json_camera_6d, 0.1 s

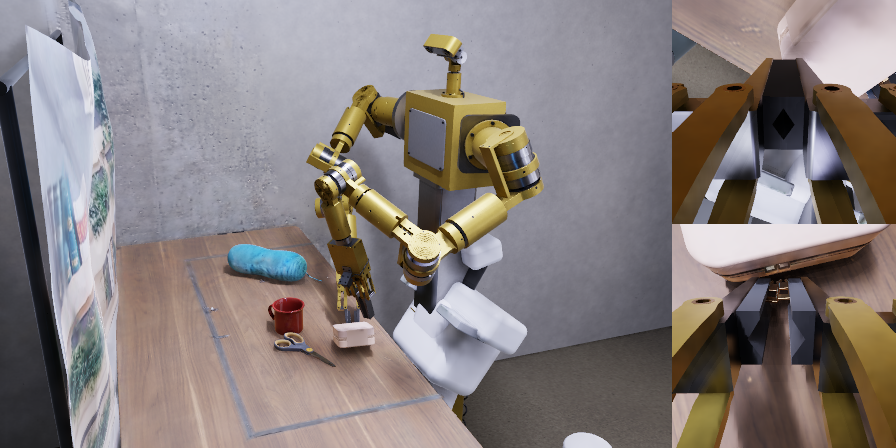R 48 300 1763, 4 96 -28, -100 5 3, 10. L 83 231 1635, 28 84 46, -77 -9 64, 0. Camera 907, 0 -94 -34
{"right": {"position": [0.048, 0.300, 1.763], "rotation": [-0.043, -0.278, -0.960, -0.998, 0.050, 0.030], "gripper": 0.010}, "left": {"position": [0.083, 0.231, 1.635], "rotation": [-0.577, 0.535, -0.618, -0.766, -0.091, 0.636], "gripper": 0.000}}

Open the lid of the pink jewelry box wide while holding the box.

{"right": {"position": [0.048, 0.300, 1.763], "rotation": [-0.043, -0.278, -0.960, -0.998, 0.050, 0.030], "gripper": 0.000}, "left": {"position": [0.062, 0.230, 1.682], "rotation": [-0.391, 0.567, -0.725, -0.851, 0.077, 0.519], "gripper": 0.000}}
